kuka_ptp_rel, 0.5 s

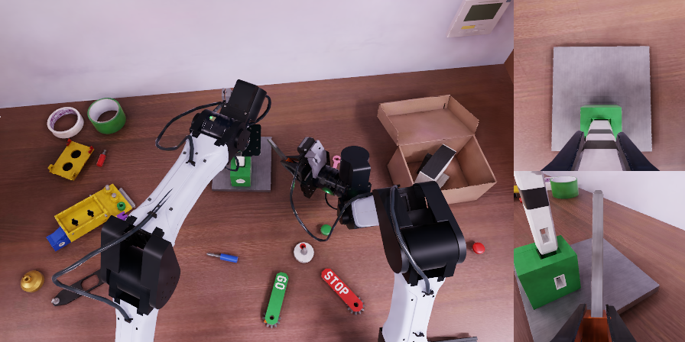R joints 3 118 47 51 -45 -14, 453 -98 90, 62 75 -24, 77 -64 0, 14. L joints -31 125 117 -55 -12 -20, 477 13 164, 49 -5 -87, -12 -99 -1, 20. Camera -1 1 919, 47 -3 -88, -9 -100 -2

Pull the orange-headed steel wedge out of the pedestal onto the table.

R: GRIP(0.0)
L: PTP_REL {A1 -0.01, A2 -0.23, A3 -3.11, A4 2.93, A5 -0.02, A6 0.00}
L: GRIP(0.0)
